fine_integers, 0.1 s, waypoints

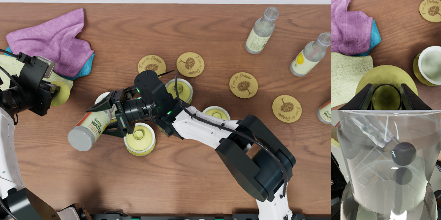R 271 212 152, -16 96 -25, -66 -29 -70, 61. L 344 327 190, 59 -32 -74, -46 -89 1, 27. Camera 23 45 913, 34 -2 -94, 0 -100 2
27069,21206,15194,-17848,5571,6524,6098,34441,32729,19043,26973,-6485,10336,2733

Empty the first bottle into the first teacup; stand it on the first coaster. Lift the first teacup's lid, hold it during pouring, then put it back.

27217,20172,16259,-18122,5388,9483,4872,34421,32641,19029,27027,-6346,10435,1542
